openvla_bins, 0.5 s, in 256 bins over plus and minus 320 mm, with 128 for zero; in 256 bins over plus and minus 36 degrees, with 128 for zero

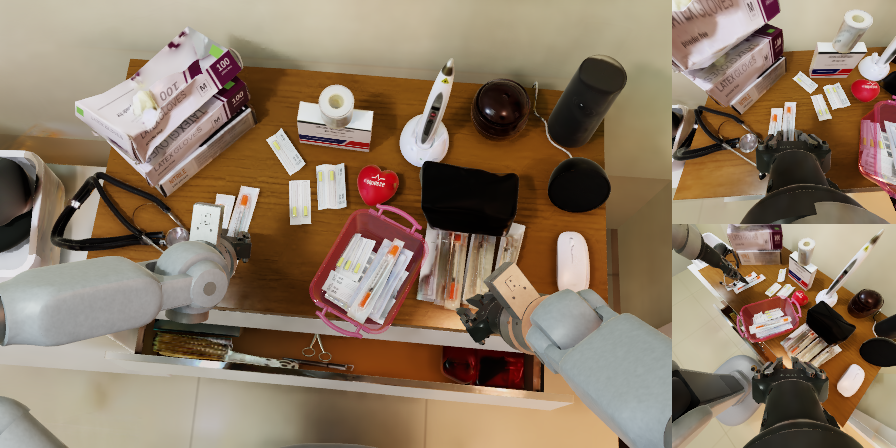R 193 124 1195, -26 -1 97, 76 -62 20, 19. L -170 14 1336, 8 -20 98, 99 14 -5, 27. Camera 1305, 0 -31 -95

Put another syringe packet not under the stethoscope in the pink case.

128 128 128 128 128 128 50 128 129 134 128 128 128 0
